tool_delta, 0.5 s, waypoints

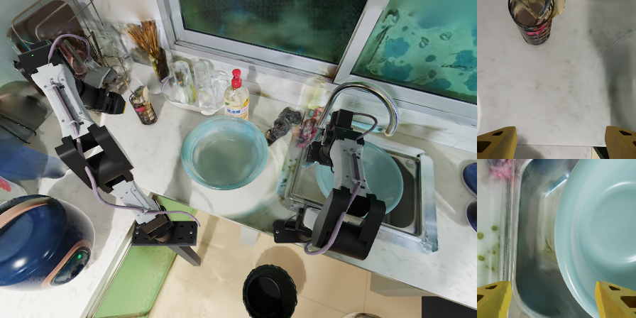R 297 746 417, 12 95 30, 97 -5 -24, 58. L -380 588 507, 19 91 37, 96 -10 -25, 61. Camera 849, 1 87 49, 100 -1 0

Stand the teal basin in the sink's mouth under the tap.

R501466416506518503501 L500500500500500500499
